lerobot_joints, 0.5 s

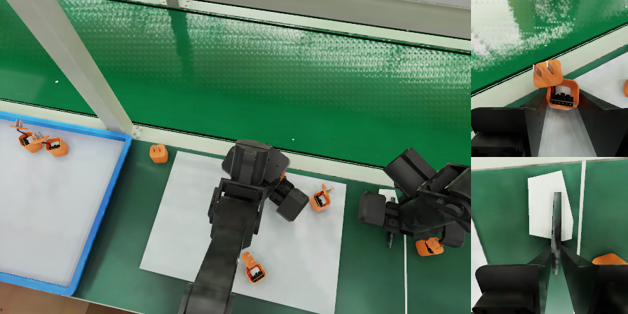R joints 28 109 70 -51 0 52, 293 -150 15, 0 1 -100, -40 -92 -1, 9. L joints -22 117 68 0 18 19, 444 73 23, 47 -52 -71, -75 -67 -1, 31. Camera 218 196 681, 39 -6 -92, -15 -99 0
{"right_j1.pos": 28.1, "right_j2.pos": 108.7, "right_j3.pos": 70.2, "right_j4.pos": -51.4, "right_j5.pos": -0.4, "right_j6.pos": 51.8, "right_grip.pos": 11, "left_j1.pos": -22.0, "left_j2.pos": 117.1, "left_j3.pos": 68.4, "left_j4.pos": 0.4, "left_j5.pos": 17.9, "left_j6.pos": 19.5, "left_grip.pos": 36}

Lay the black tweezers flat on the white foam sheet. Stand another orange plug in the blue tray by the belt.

{"right_j1.pos": 30.5, "right_j2.pos": 107.3, "right_j3.pos": 74.2, "right_j4.pos": -57.2, "right_j5.pos": -0.4, "right_j6.pos": 51.7, "right_grip.pos": 0, "left_j1.pos": -14.8, "left_j2.pos": 107.3, "left_j3.pos": 61.4, "left_j4.pos": -2.5, "left_j5.pos": 17.7, "left_j6.pos": 19.0, "left_grip.pos": 0}
